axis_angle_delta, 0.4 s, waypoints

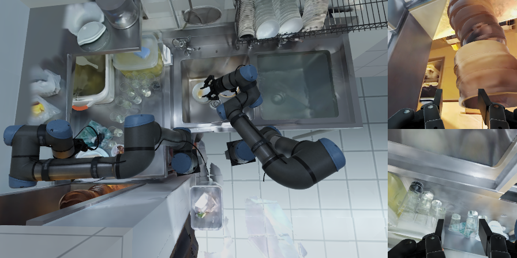R 367 -20 639, 12 70 -70, -98 -2 -18, 42. L 38 682 822, -56 48 -67, -57 -82 -10, 44. Camera -7 1 1660, 17 7 -98, -19 -98 -10

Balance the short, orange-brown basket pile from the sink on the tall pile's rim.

right position: 0.0 0.0 0.0; gripper: 4.3
left position: 2.2 -2.1 -0.5; rotation: 0.15 -0.99 0.00 3.0; gripper: 4.3
